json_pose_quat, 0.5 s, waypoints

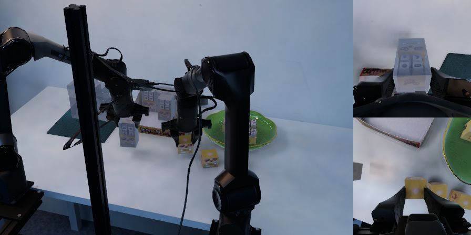R 295 -103 76, 21 9 -97, 37 -93 -1, 39. L 280 72 124, 41 6 -91, -12 99 1, 51. Camera -732 -358 803, 82 23 -52, 26 -96 0
{"right": {"position": [0.295, -0.103, 0.076], "rotation": [0.024, -0.976, -0.186, -0.113], "gripper": 0.039}, "left": {"position": [0.280, 0.072, 0.124], "rotation": [0.209, -0.057, 0.976, 0.017], "gripper": 0.051}}

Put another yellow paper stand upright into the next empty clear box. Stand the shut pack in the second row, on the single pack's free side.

{"right": {"position": [0.239, -0.064, 0.204], "rotation": [0.126, -0.905, -0.306, -0.268], "gripper": 0.029}, "left": {"position": [0.412, 0.087, 0.136], "rotation": [0.209, -0.023, 0.978, 0.006], "gripper": 0.041}}
